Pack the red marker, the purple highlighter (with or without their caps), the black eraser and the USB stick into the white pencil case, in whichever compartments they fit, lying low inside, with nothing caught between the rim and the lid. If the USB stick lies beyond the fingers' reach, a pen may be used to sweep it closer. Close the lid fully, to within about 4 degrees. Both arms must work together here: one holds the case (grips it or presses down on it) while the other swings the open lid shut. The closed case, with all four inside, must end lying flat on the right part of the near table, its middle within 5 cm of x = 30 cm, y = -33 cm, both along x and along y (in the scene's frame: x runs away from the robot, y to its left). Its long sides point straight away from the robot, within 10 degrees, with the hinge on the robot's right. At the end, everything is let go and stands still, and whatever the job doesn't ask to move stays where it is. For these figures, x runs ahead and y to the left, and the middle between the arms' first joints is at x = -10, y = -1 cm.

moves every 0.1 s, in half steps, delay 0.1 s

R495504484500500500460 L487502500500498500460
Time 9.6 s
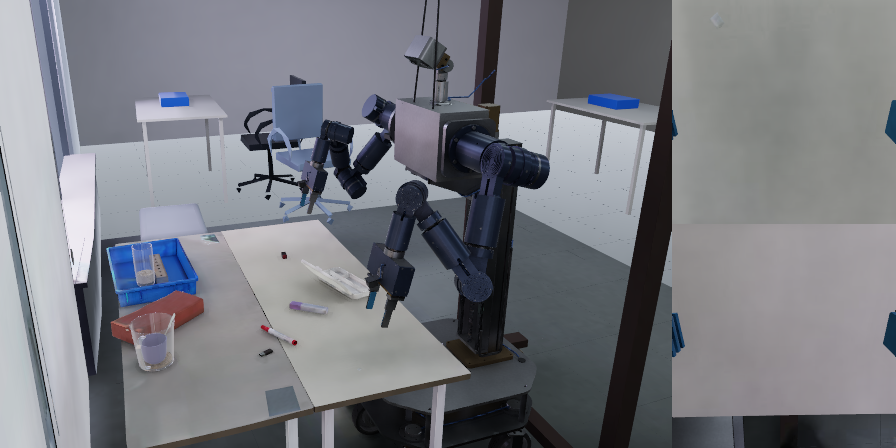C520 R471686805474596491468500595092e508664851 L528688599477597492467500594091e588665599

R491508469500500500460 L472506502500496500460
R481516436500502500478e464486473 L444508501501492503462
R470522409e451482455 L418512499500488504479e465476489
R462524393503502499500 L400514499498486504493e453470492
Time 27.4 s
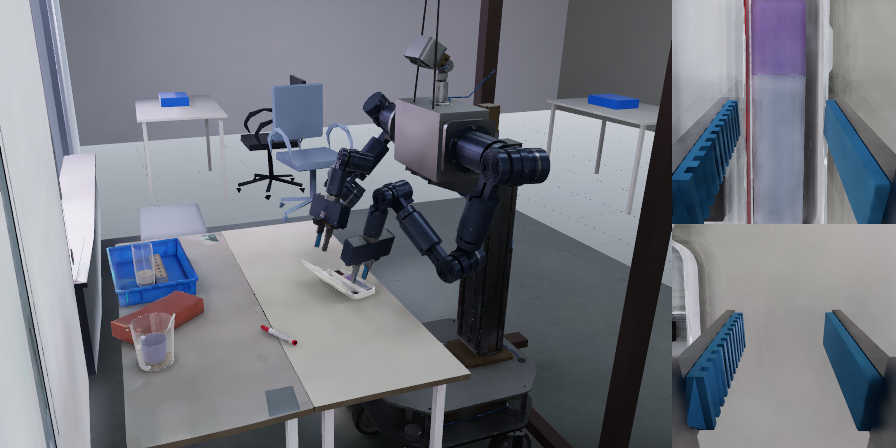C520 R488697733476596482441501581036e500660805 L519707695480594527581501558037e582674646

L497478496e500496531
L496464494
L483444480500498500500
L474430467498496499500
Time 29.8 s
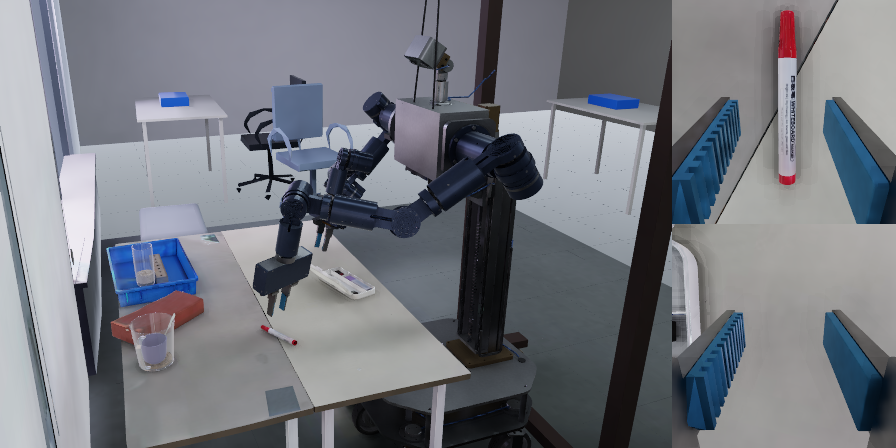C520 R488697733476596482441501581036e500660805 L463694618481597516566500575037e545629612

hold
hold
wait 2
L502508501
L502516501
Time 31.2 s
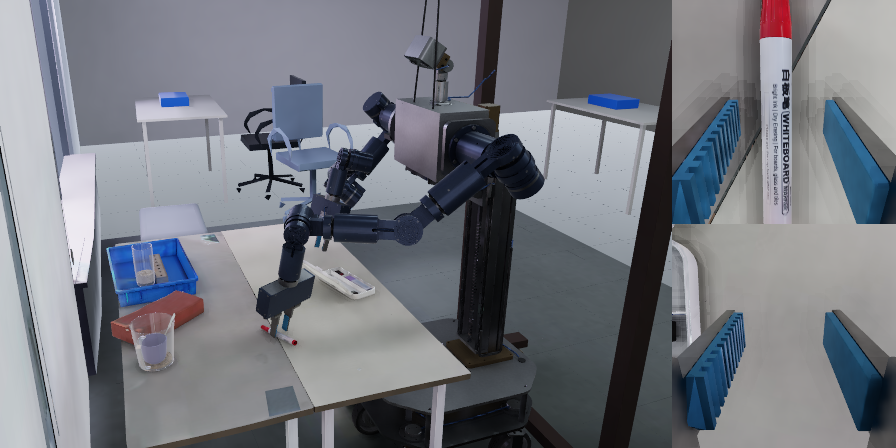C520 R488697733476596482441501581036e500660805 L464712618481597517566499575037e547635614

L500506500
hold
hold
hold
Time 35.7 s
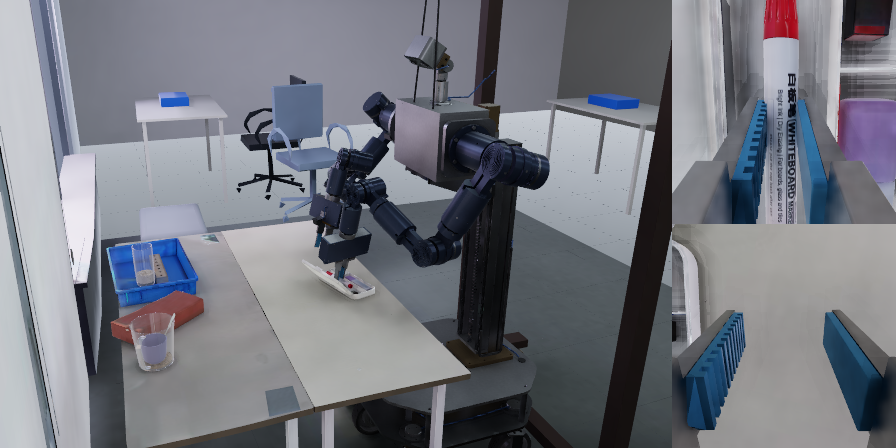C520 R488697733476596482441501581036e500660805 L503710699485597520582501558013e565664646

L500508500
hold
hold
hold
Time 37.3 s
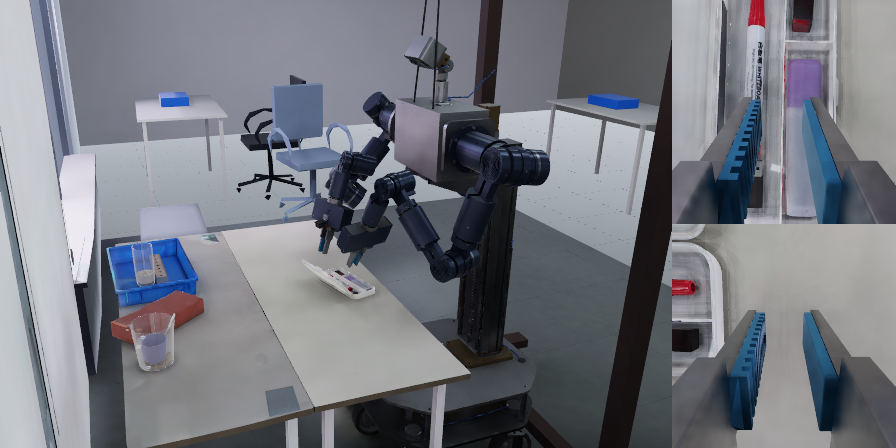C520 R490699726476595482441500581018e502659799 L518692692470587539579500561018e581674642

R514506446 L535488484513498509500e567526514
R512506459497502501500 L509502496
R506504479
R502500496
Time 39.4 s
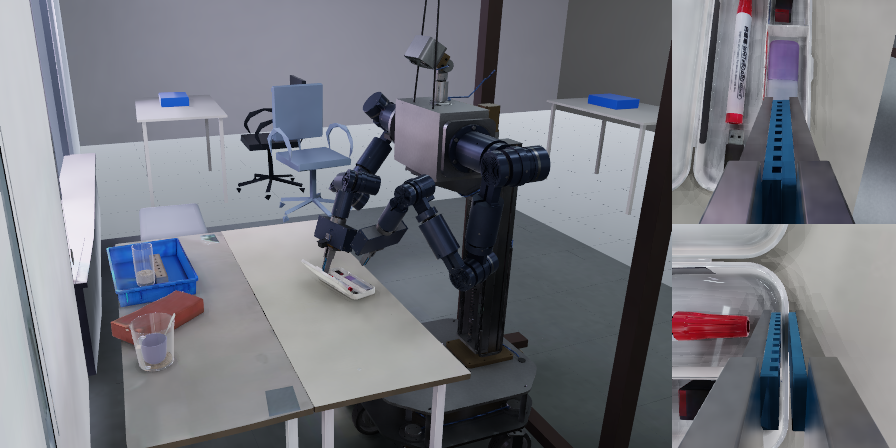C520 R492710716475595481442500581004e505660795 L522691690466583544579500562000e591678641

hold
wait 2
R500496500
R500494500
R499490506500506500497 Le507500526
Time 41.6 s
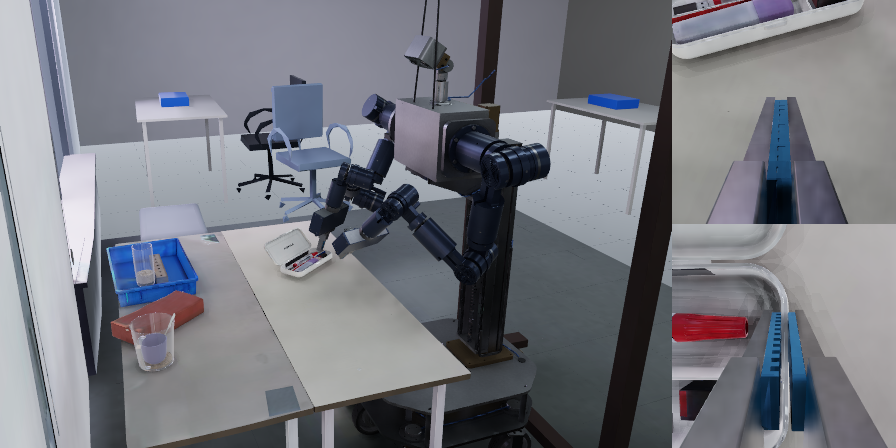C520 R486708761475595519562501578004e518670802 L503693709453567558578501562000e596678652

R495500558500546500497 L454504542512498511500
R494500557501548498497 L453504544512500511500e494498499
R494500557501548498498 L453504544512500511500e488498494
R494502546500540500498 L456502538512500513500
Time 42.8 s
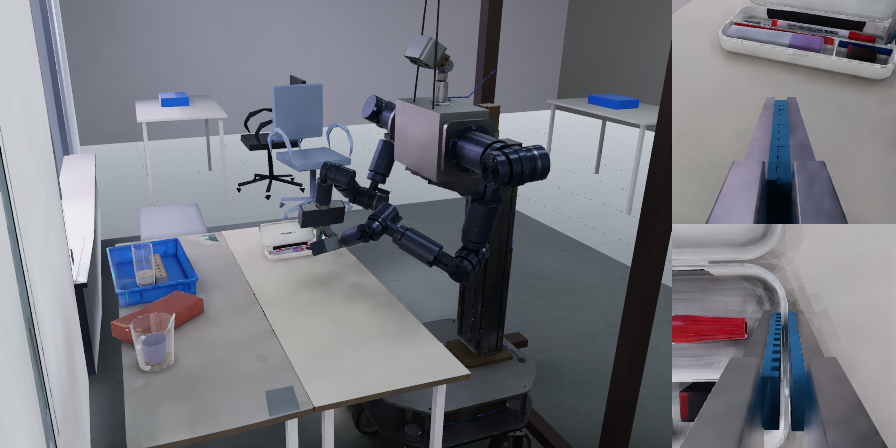C520 R484710779489595528594500535004e522673806 L484694726445547569578501562000e591677651

hold
hold
hold
hold
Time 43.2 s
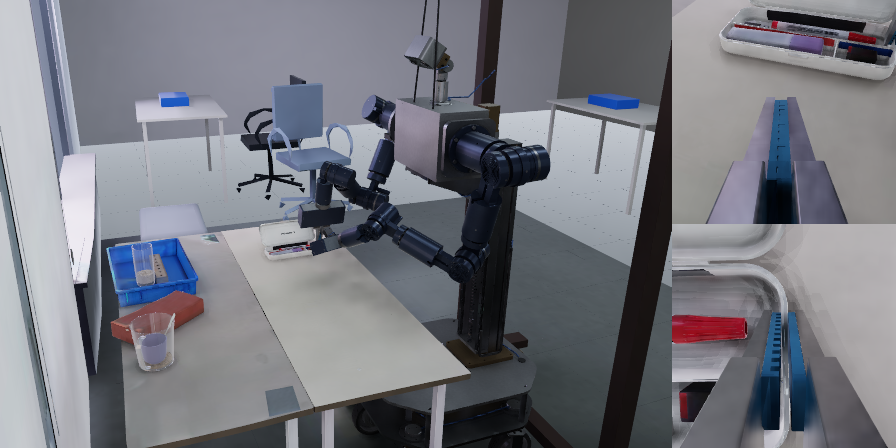C520 R484710779489595528594500535004e522673806 L484694727444547569578501562000e591677651

R500500500500500500514
R500498500500500500514
hold
R500496500
R500484500
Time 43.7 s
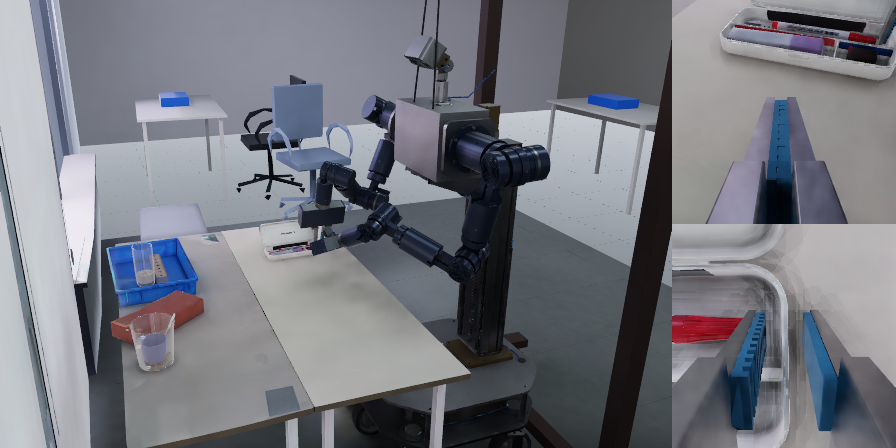C520 R484710779489595528594500535017e524673804 L484694727444547569578501562000e591677651

R500474500
R496458498500488500500 L501500503e493500487
R497444496499482502500 Le494500486
R481442497496466503500 L499502511
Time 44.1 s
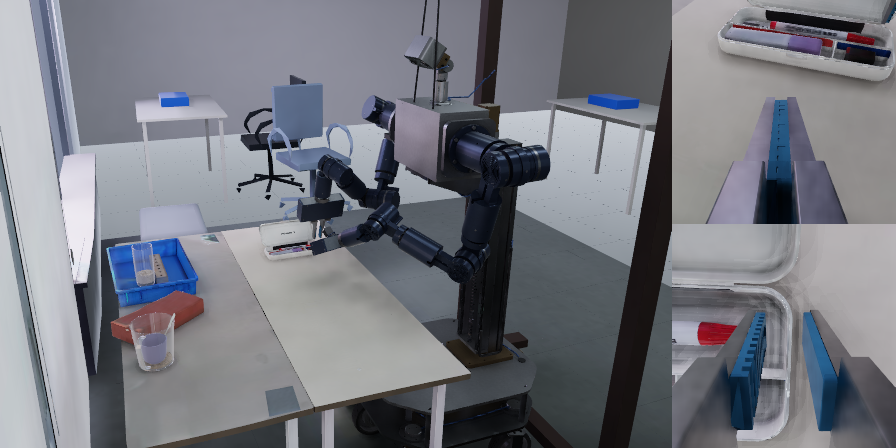C520 R483701779486595528590500544017e531671794 L485694727445547569578501562000e590676651

R462442499496450503500 L497502523
R442450500494440504500 L498504539
R428460500494434504500 L497506550
R421468505494432504500 L498508557
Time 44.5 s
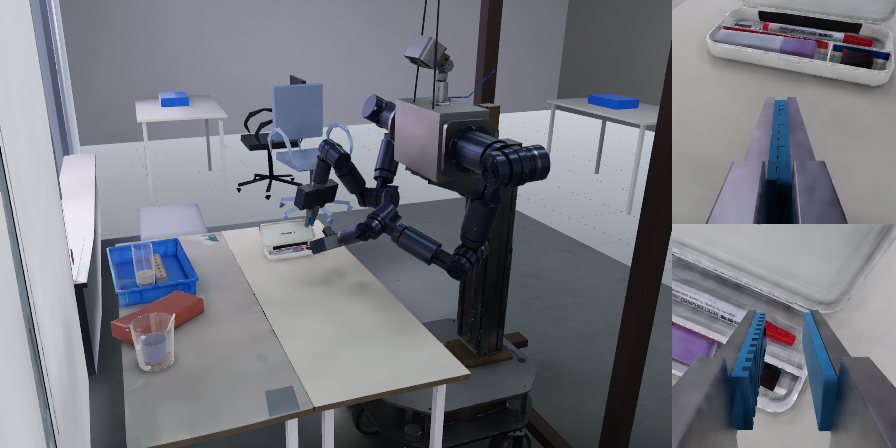C520 R472691779475596515561504579017e527669793 L484696734445547569578501562000e590675655

R416472507492430503500 L498508562
R416482511491430500500 L496508561e482488522
R418490517491430500500 L496506561e478486518
R419496518492432498500e437486562 L497508559
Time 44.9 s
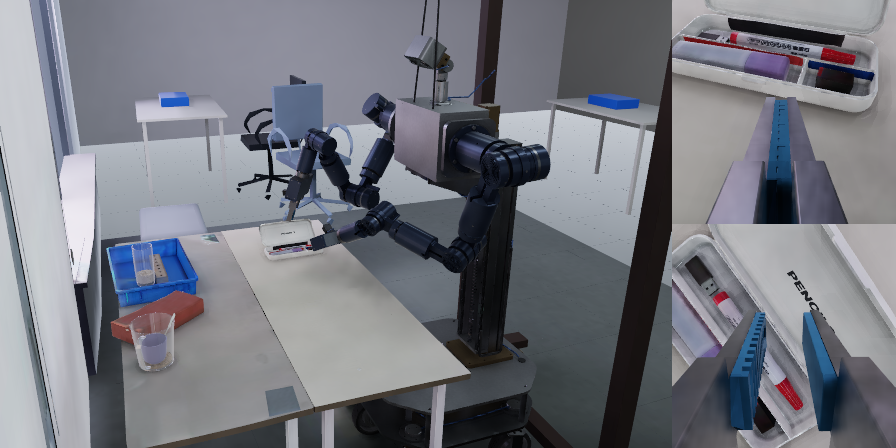C520 R454687781472596493509510599017e511668805 L483698747445547569578501562000e588672663

R420500520493434496500e433478571 L496508561
R436500517495446497500 L497508559
R447498516495458497500 L498506557
R470500510498478499500e470482554 L498504548e475482514
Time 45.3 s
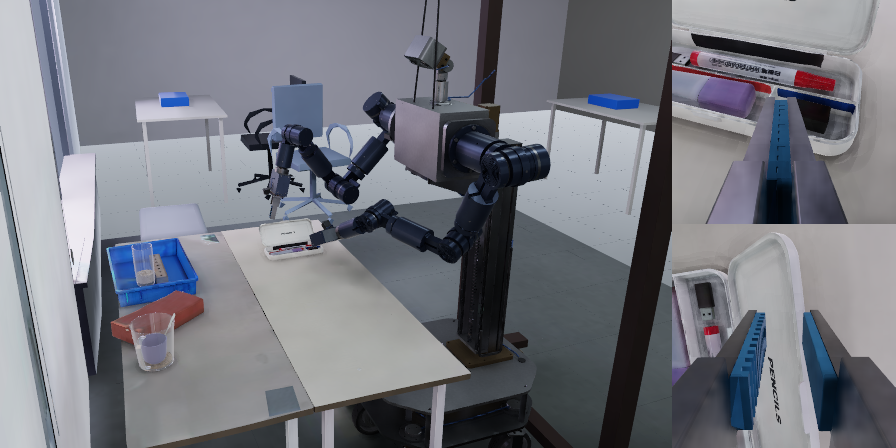C520 R440688784480596478466514593017e500664817 L482700760445547569578501562000e585669670

R493498501e486490546 L496502538e474486503
L497502519
L500500504
hold
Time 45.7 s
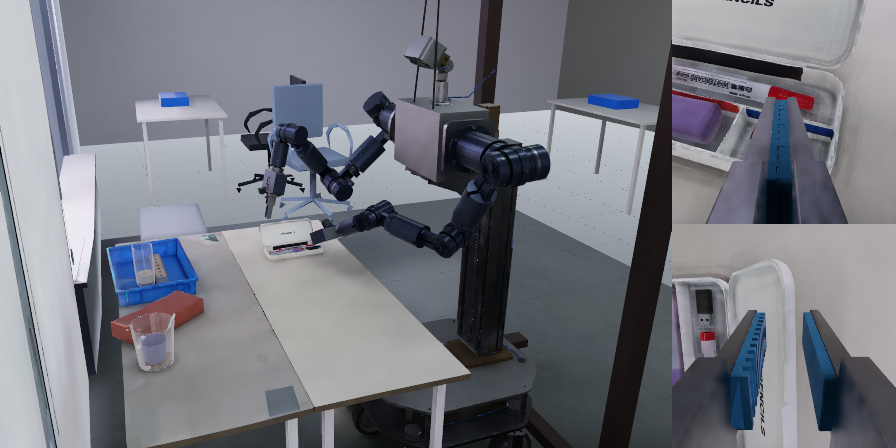C520 R438687785480595477465515593017e496662823 L482701765445548569578501562000e583666672

hold
hold
R500502500500500500540 L501504498498500499500
R502502501500500500540 L501506498498498499500
R504510497498500499527e500498531 L504512497500496500500
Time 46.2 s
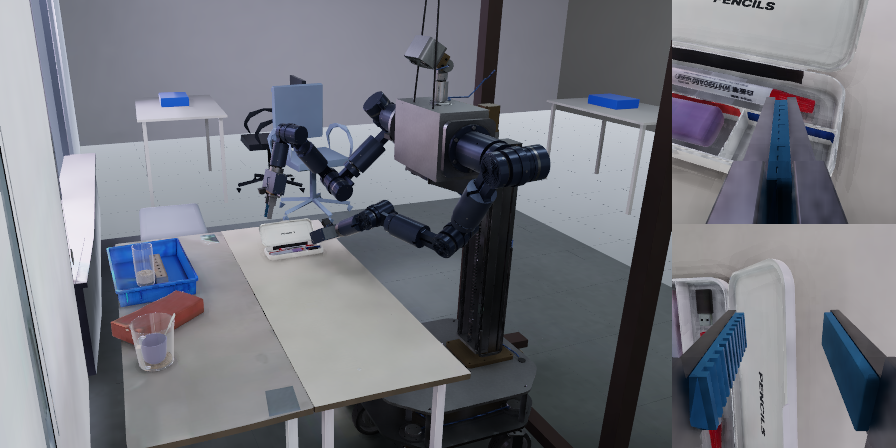C520 R438687784480595477465515593057e497662825 L482701764444548568578502563000e583666672

R505520494498498499506e501498543 L504518497
R504530497 L503520499501498498500e498504490
R504536497500498500500 L501518498
R504534497 L501516498
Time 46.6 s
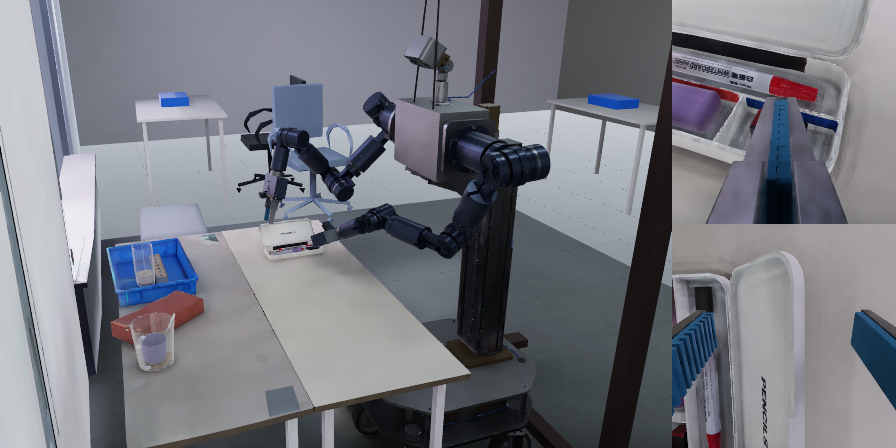C520 R439693783480595476464516592062e498663830 L483704764443548567577500564000e584667672

R503530499e505498534 L500514500
R502516501e496492538 L500512500
R501504503 L500508500
hold
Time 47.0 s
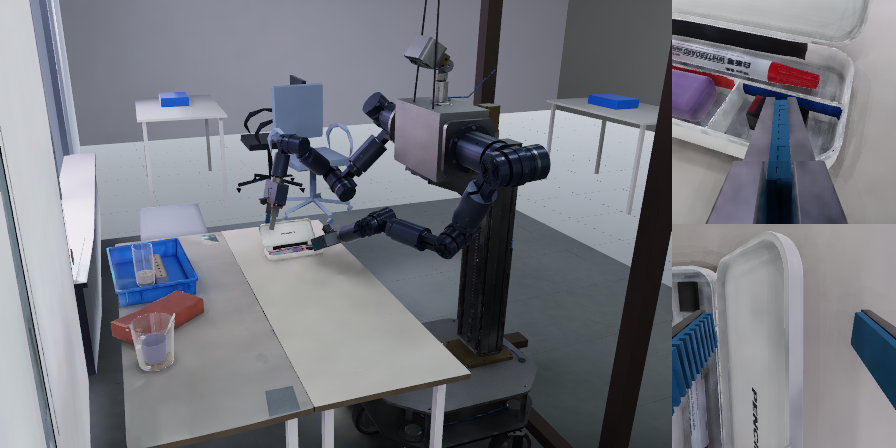C520 R439696783481595476464516592062e499663834 L483706765443547567577500564000e583667671

hold
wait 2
L500504500
L500508500
L500504500
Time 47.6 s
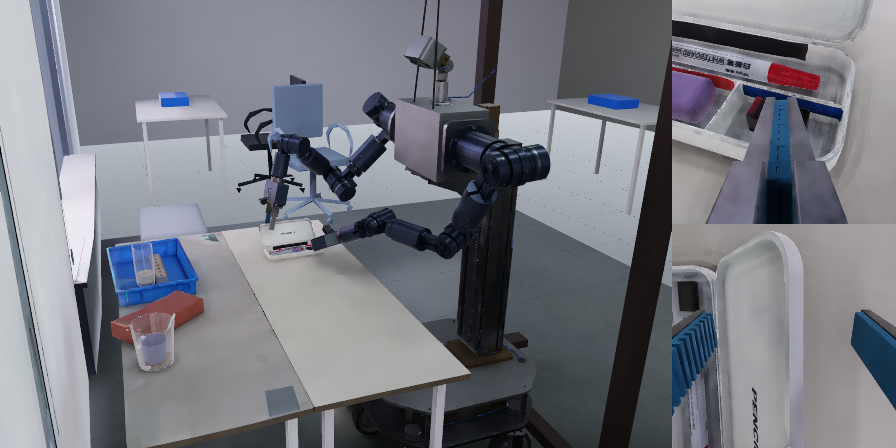C520 R439696783481595476464516592062e499663834 L482706765443547568577500564000e583667671

hold
hold
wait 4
R500498496500498500480
R502496492502498501480
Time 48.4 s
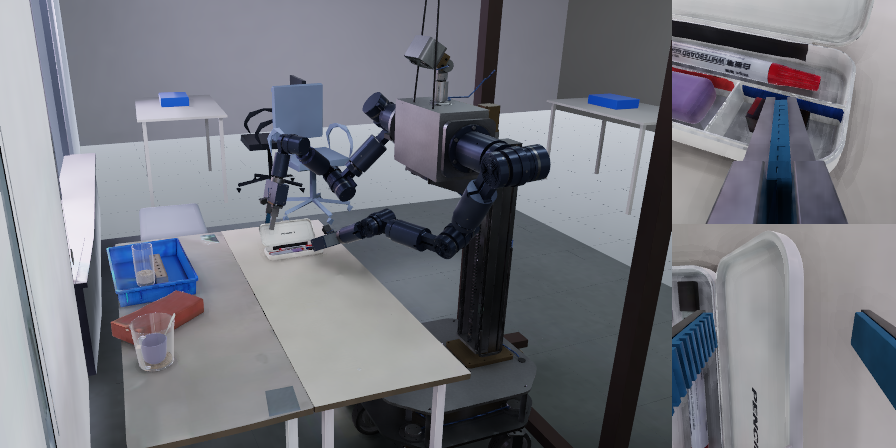C520 R439697783481595476464516592048e498663834 L482707765443547568577500564000e583667671

R506488483504500500494
R510482476e482486491
R511480470505498503500e481484488
R512480468509498505500
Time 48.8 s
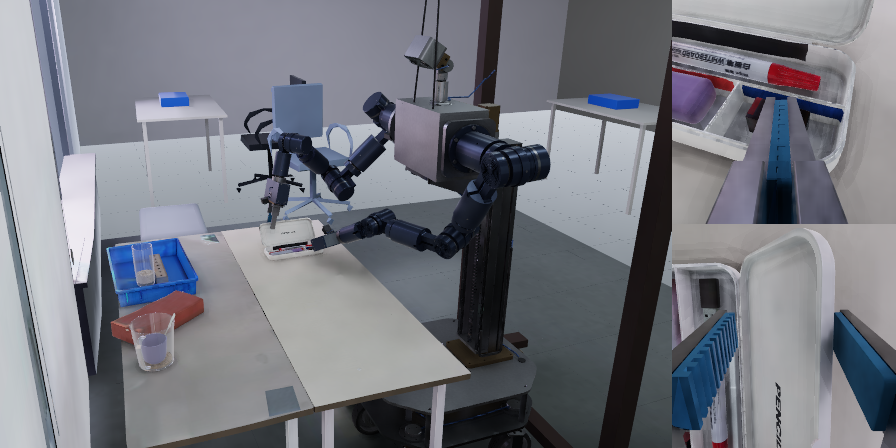C520 R441694779480596480463512592043e496661831 L482707765443547568577500564000e583667671

R513482466511500505500
R514486462512500506500
R514494462515500505500
R515500461517498506500
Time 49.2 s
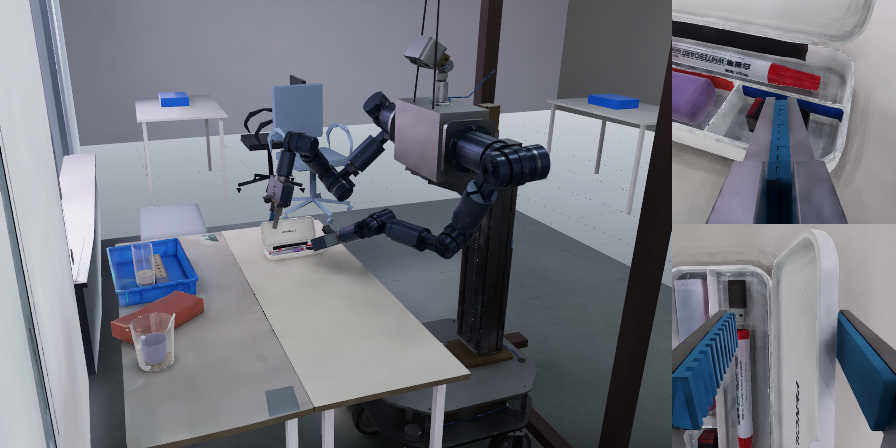C520 R444691771476597489463502593043e494659823 L482707765443547568577500564000e583667671

R514508462519498507500
R514516464519500507500
R513520466520500510500
R511524470520500510500
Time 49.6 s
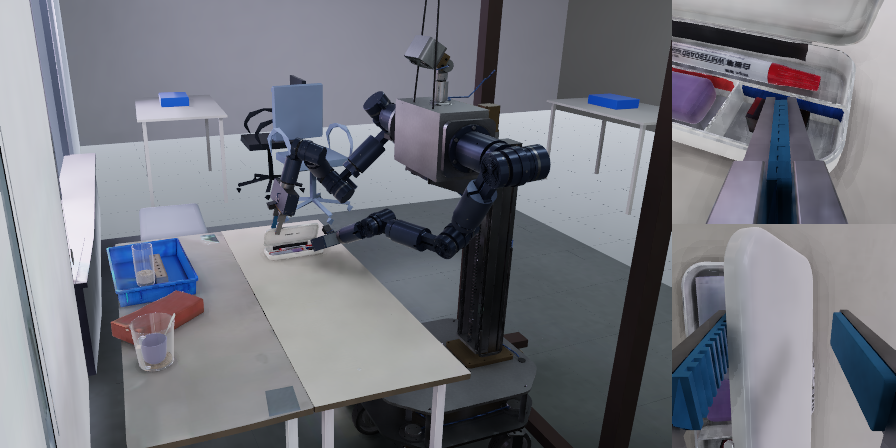C520 R448694763471596503463486592043e494657813 L482707765443547568577500564000e583667671

R511528474521498508500
R510528476522498509500e502490461
R507524481519500507500e501490467
R505520487515500505500
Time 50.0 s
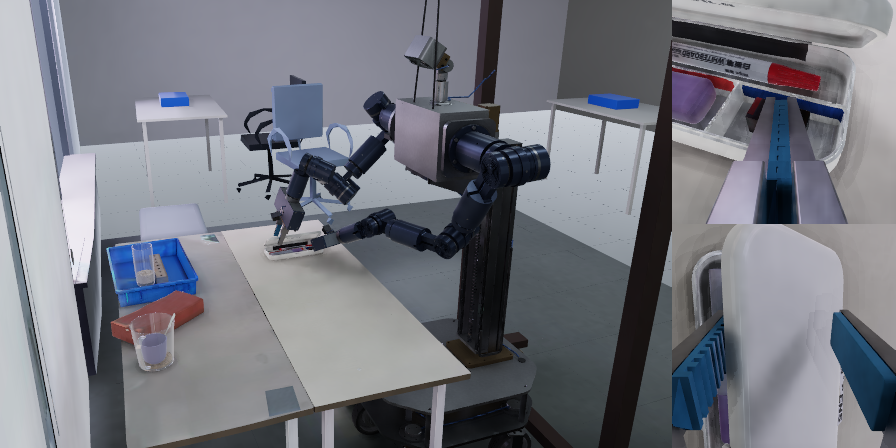C520 R450700758465592518464469588043e495656805 L482707765443547568577500564000e583667671

R502510492507500504500
R502502496
hold
hold
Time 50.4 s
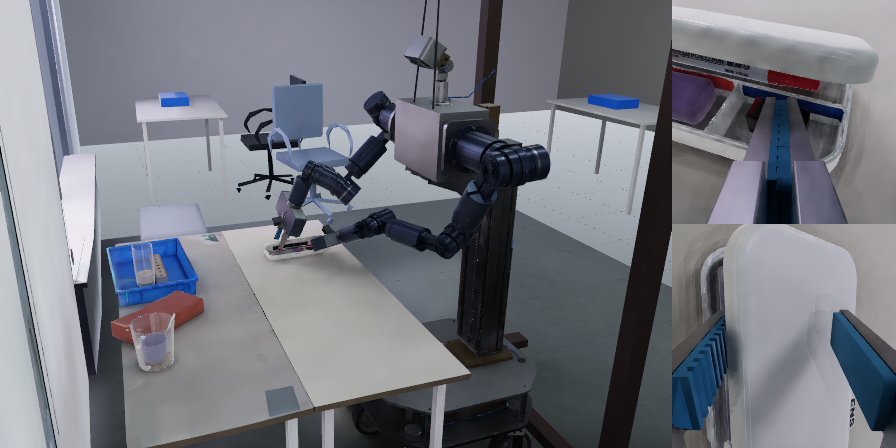C520 R450702757464591521465466587043e496656803 L482707765443547568577500564000e583667671

hold
L501498498
L501496498
R501500498 L506490492
R502502496 L511482488
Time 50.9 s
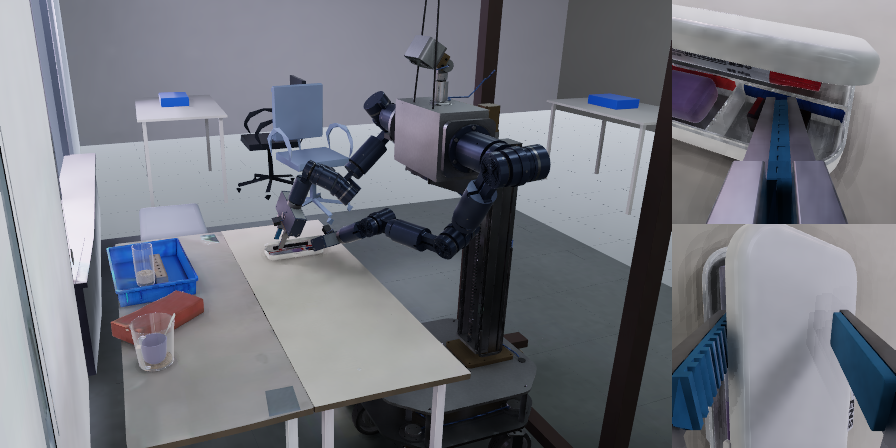C520 R450702757464591521465466587043e496656802 L483706763443548567577501564000e584668670

R502502492 L519480480
R504500488 L522478475
R506496483496500498500 L521482477
R507494481 L519484480
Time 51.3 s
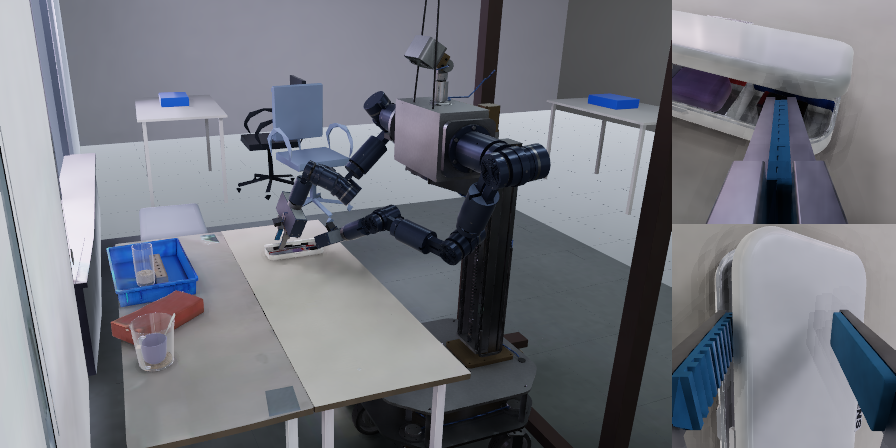C520 R451701755464591520465467588043e496655801 L487701759443548567577501564000e587671667

R508494484496500498500 L512496490
R507494486 L504502497
R504498493
hold
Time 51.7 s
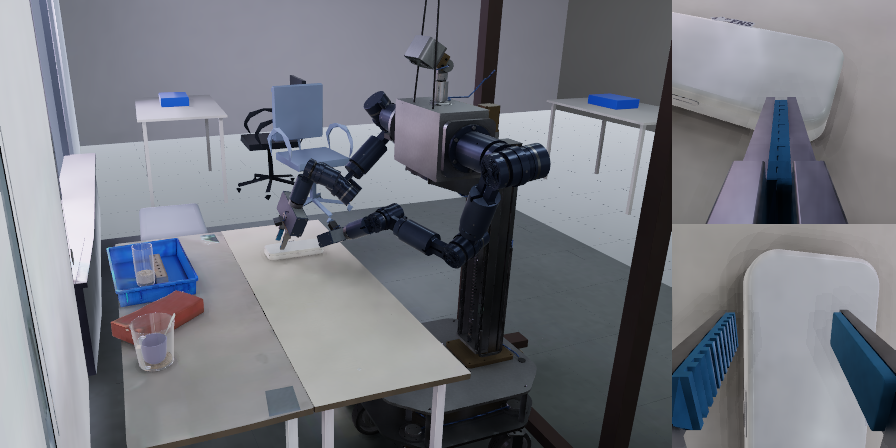C520 R452700752465592518465469588043e496655799 L488700757443548567576501564000e589672666

hold
hold
R500492500496500500528 L505498494500498500540
R500484500492500498528 L510494489500498500540
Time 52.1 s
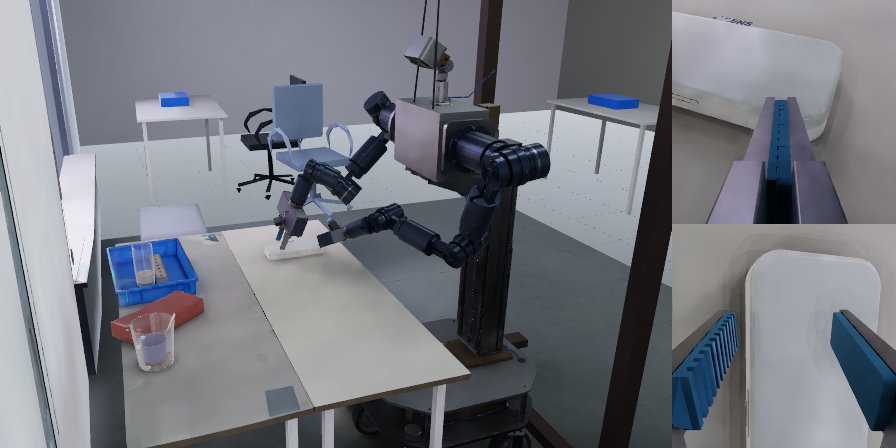C520 R452700751464592516464470589060e496655800 L488700757443548567576501565015e590673665

R500470500488500494510 L517488479500500500534
R500458500484500492500 L523484471500500500513
R499446502481500493500 L529480465
R499440502477500493500 L533478461
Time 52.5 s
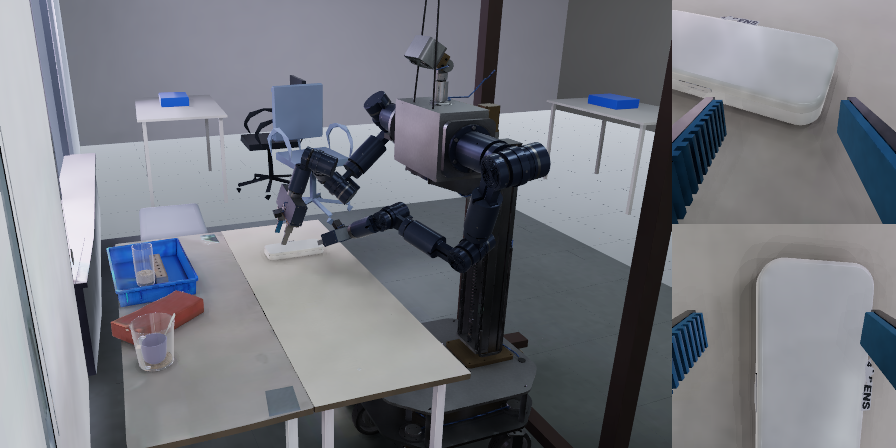C520 R453691751470595506463483591071e494654802 L493697751442547567576501565049e595675663

R499450502481500493500 L530484468e538510497
R499460502485500495500 L524488474e535506506
R500478500492500498500e487490513 L515496488
R499496502e491492509 L504500497
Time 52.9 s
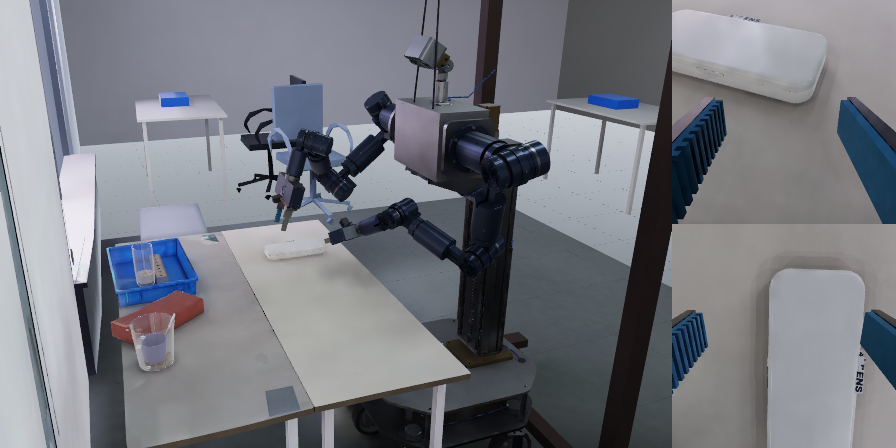C520 R453682752474596494463495593071e491653804 L498693746442547567576501565049e600677661

hold
hold
hold
hold
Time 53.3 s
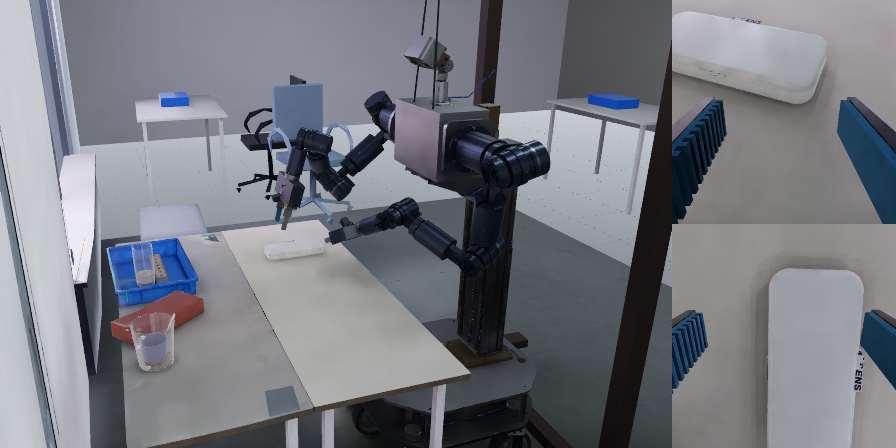C520 R453682752474596495463495593071e491652805 L498693746442547567576501565049e600677661

hold
hold
hold
hold
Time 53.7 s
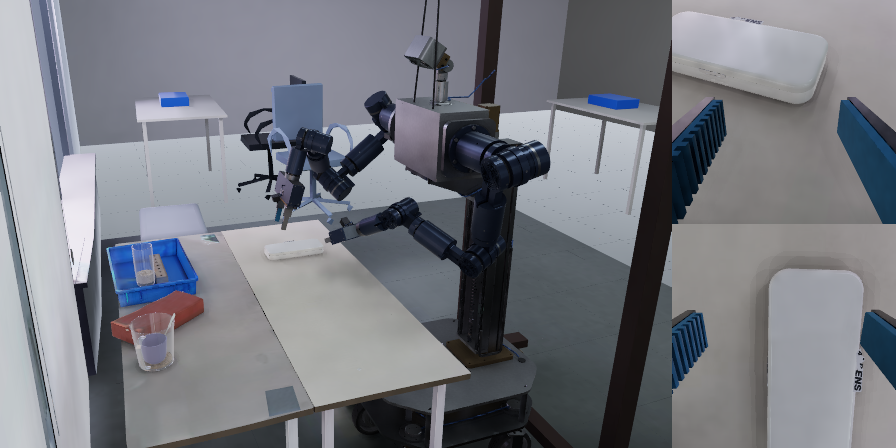C520 R453682752474596495463495593071e491652805 L498693746442547567576501565049e600677661

hold
hold
hold
hold
